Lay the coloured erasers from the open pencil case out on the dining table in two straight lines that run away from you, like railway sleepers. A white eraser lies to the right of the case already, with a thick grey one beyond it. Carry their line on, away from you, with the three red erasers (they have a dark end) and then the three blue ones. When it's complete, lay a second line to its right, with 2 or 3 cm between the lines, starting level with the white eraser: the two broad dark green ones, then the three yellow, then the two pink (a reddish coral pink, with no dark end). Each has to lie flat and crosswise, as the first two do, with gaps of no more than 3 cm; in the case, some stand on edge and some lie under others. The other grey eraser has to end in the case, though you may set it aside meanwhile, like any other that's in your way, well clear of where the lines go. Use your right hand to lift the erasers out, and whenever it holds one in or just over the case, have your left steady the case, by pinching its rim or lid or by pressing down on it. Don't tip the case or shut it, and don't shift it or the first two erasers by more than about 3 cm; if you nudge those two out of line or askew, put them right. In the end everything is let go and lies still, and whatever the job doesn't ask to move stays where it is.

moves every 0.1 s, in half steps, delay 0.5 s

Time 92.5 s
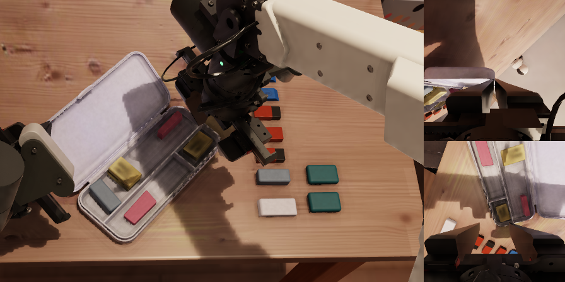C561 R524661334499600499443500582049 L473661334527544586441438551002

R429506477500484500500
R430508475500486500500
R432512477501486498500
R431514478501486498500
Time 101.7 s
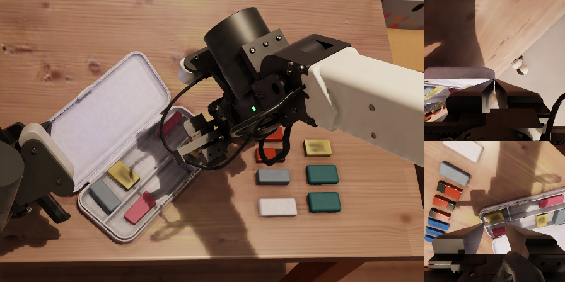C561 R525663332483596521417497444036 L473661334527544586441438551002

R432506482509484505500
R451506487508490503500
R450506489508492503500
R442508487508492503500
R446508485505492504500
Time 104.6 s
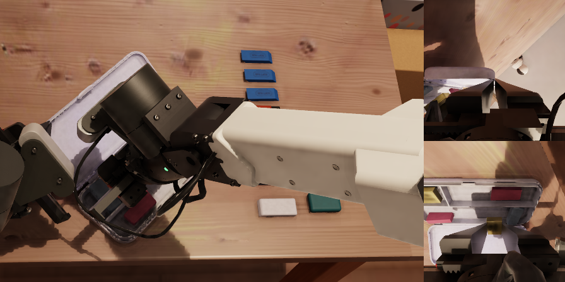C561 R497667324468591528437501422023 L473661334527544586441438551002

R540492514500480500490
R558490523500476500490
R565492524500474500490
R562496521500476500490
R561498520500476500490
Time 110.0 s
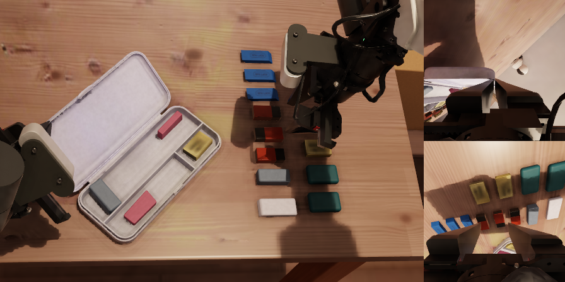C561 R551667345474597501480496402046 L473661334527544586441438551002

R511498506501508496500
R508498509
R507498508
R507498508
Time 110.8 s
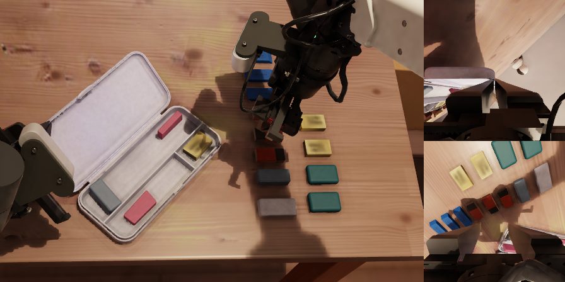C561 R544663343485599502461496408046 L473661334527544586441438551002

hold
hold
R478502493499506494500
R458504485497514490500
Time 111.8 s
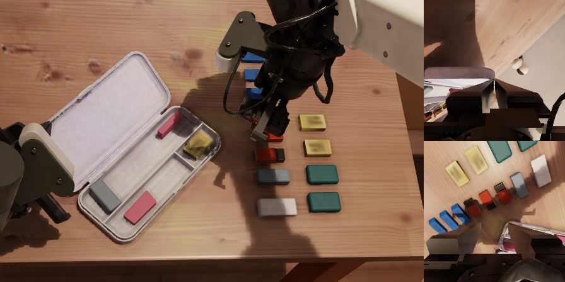C561 R536663341490599503454498411046 L473661334527544586441438551002

R480518490496516492500
R488520496497518490500
R491526495498512493500
R497524495498506496500
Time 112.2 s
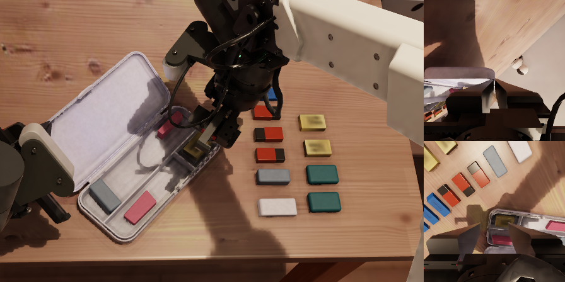C561 R525666338496600502447500415046 L473661334527544586441438551002

R502524501
R500526500
R500522500
R502518501
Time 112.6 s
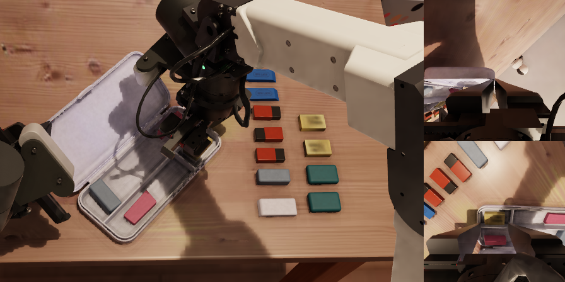C561 R521670336500600500439500421046 L473661334527544586441438551002

R502514501501500498492
R500510500501500498492
R500504500500500497485
R501502498498500499489
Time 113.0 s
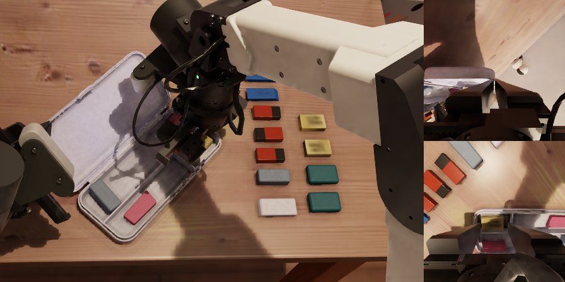C561 R521674336500600500438500421046 L473661334527544586441438551002

R501500498498498499492
R500500500500498500492
R501490498500500500492
R501480498
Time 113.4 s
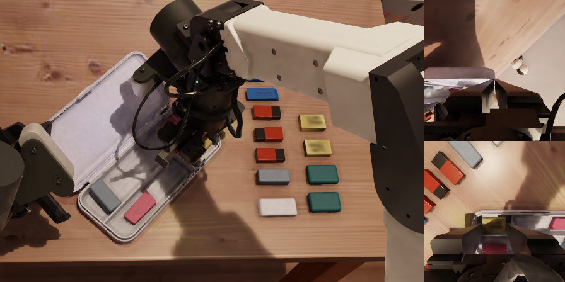C561 R521675336500600501438501422037 L473661334527544586441438551002

R501462498
R501450498
R501464498
R502486497
R501498496
R502500497
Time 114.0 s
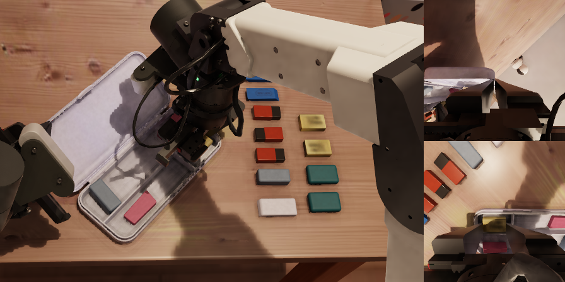C561 R521672336500600501438501422037 L473661334527544586441438551002

hold
hold
R518494506498514499490
R535488517498530499490
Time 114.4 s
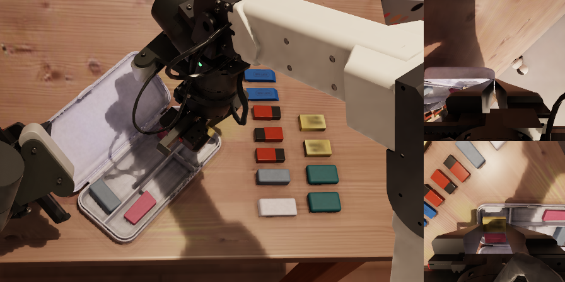C561 R521667336500600501438501422037 L473661334527544586441438551002

R555488531500538500490
R566492536502536501490
R559496531500530500490
R559500531500528500490
R561500533500528500490
R564502535500528500490
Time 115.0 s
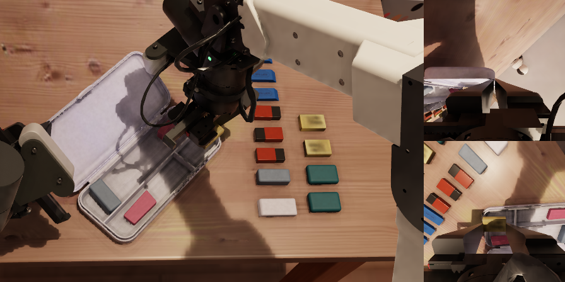C561 R528666340501600500426501433036 L473661334527544586441438551002

R564506535500528500490
R564508535500528500490
R562508534500528500490
R562512534500530500490
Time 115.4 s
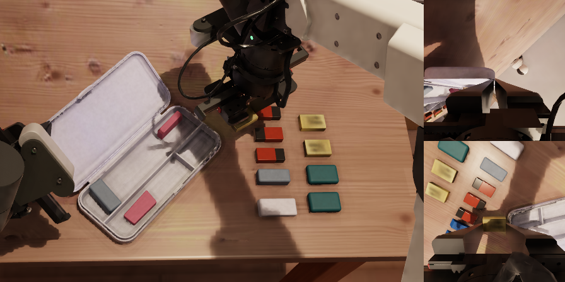C561 R540666346501600500414501448036 L473661334527544586441438551002

R564518535500532500490
R550516527500526500490
R534520522502530501490
R524526519502536501490
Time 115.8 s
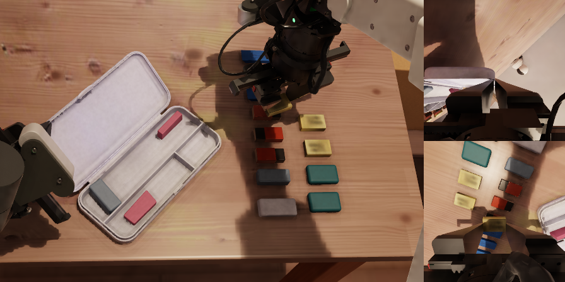C561 R551667352501600500407501463036 L473661334527544586441438551002

R514530514502526501490
R507530508502512501490
R500522503
R500520503
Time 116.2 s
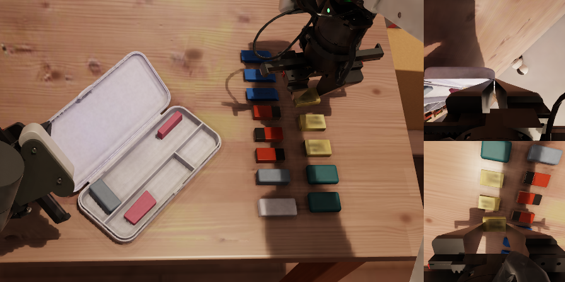C561 R561670357502600499401502483036 L473661334527544586441438551002

R500510503500502500514
R500504503500502500511
R502492501500502500506
R500484500
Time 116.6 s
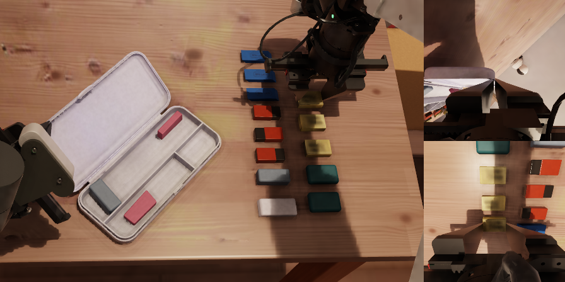C561 R562675358502600500400501491036 L473661334527544586441438551002

R500466500
R500448500
R500462500
R500486497
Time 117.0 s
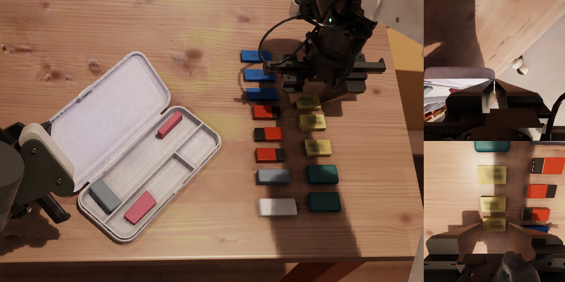C561 R562675359501600500400501492046 L473661334527544586441438551002

hold
hold
hold
R485498480505490504512
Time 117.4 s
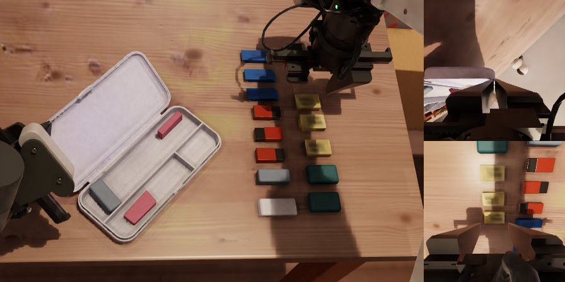C561 R562668359501600501400501492046 L473661334527544586441438551002

R470494464508480506512
R452490454512476507507
R446492455513476506500
R455496460511482506500
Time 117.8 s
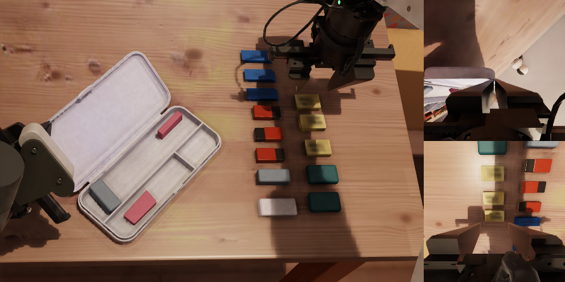C561 R562668359501600500400501492046 L473661334527544586441438551002

R455496460511482506500
R452496454512482507500
R454496458511482506500
R454496461511482506500
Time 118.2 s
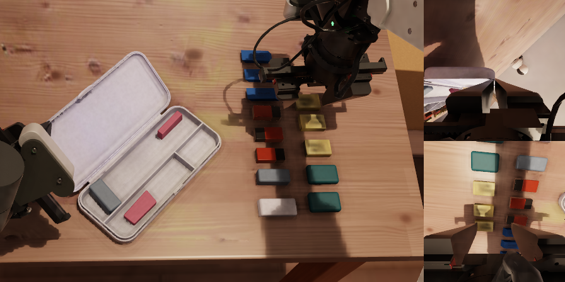C561 R554667348498600505402499479057 L473661334527544586441438551002

R452498454511482506500
R455498457511484506500
R459498462511484506500
R460498466511486506500
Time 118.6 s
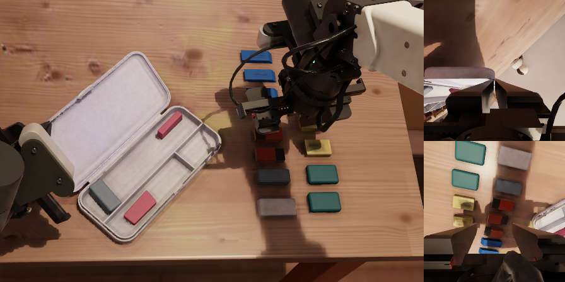C561 R547667339494599509405497469057 L473661334527544586441438551002

R462496470511486506500
R474496482509490505500
R470482476512482507500
R463466466518470509500
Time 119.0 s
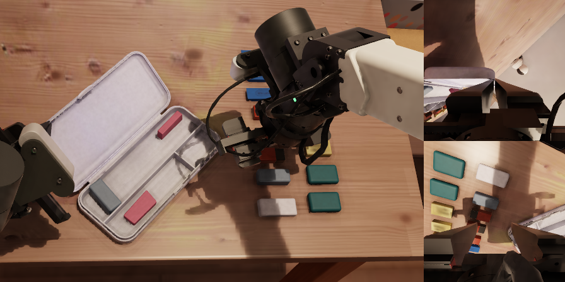C561 R540667330491599513409497458057 L473661334527544586441438551002

R472472478514476508500
R488488496508488503500
R498498503
R498498503
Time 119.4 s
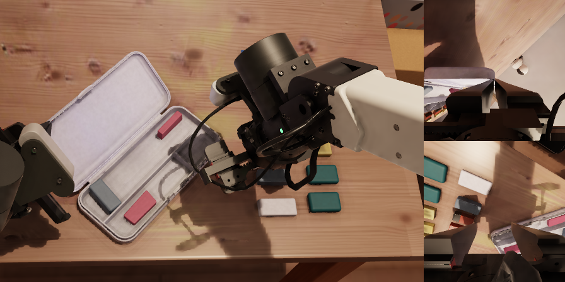C561 R534666324486598516413496450057 L473661334527544586441438551002

R498498503
R498498503
R498498503
hold
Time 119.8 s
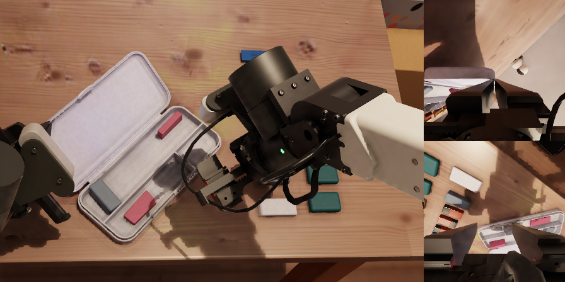C561 R531663321482596520419497442057 L473661334527544586441438551002

hold
hold
hold
R484500495503494502500
R467502490505488504500
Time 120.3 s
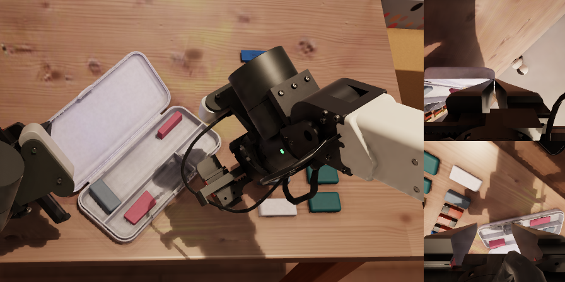C561 R531663321481596520419497441057 L473661334527544586441438551002

R444506484508484503500
R431508481509484505500
R451506487505490504500
R453508488505494504500
R443512485506492502500
R444508487506492505500
